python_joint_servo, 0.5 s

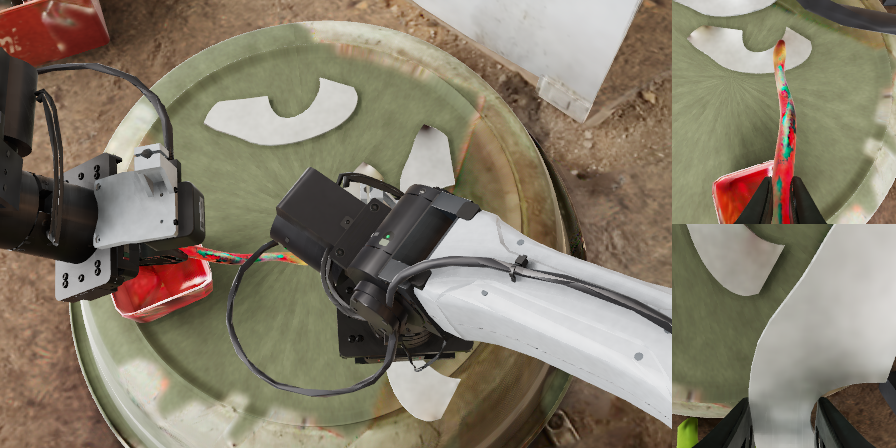R joints 49 91 57 -54 1 51, 178 -49 268, 3 1 -100, -2 -100 -1, 31. L joints -4 85 57 -58 36 84, 250 134 331, 2 -60 -80, -100 -2 -1, 10. Camera 1 -9 1043, 34 1 -94, -7 -100 -4
right.servo_j([0.858, 1.592, 0.988, -0.938, 0.016, 0.883])
right.gripper.move(0.031)
left.servo_j([-0.063, 1.479, 1.000, -1.014, 0.634, 1.463])
left.gripper.move(0.010)

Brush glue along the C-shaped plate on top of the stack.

right.gripper.move(0.000)
left.servo_j([-0.257, 2.015, 1.404, -1.100, 0.661, 1.894])
left.gripper.move(0.007)
